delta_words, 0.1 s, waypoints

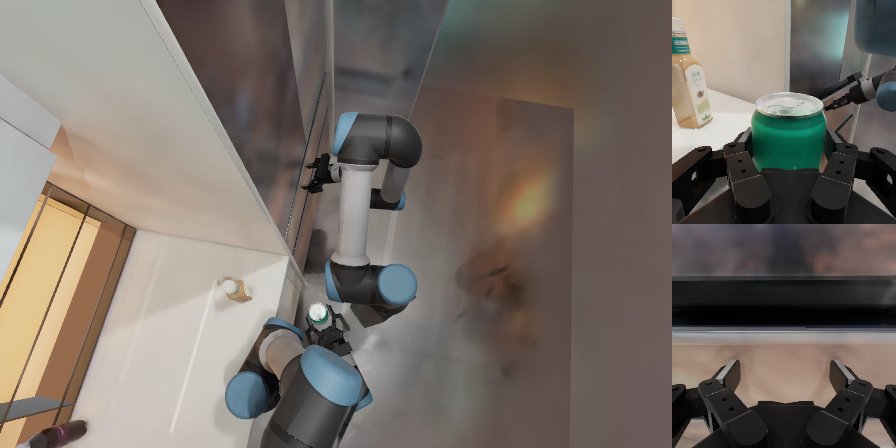R -124 1406 628, -80 58 16, 19 0 98, 85. L -55 1234 72, -44 16 88, 89 -1 45, 61. Camera 2083, 0 96 29, 100 0 0

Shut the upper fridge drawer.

R right 30 down 10 near 10 tipaway 0 open 1 L right 1 near 1 tipaway 0 close 40
